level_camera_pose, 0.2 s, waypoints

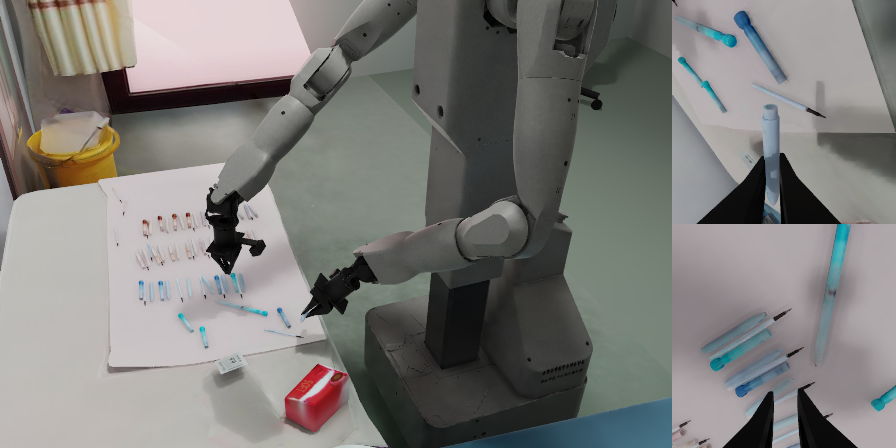R -288 1199 1541, -1 100 1, -28 0 -96, 16. L -73 1215 1382, -71 71 -2, 68 67 -29, 10. Base. Camera 1298, 0 56 83, 100 0 0
R428800635499600501472500404016 L482804595429571498568567471010 B500500500

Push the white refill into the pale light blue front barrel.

R432801630499600501472500404017 L482801592421561496560577478005
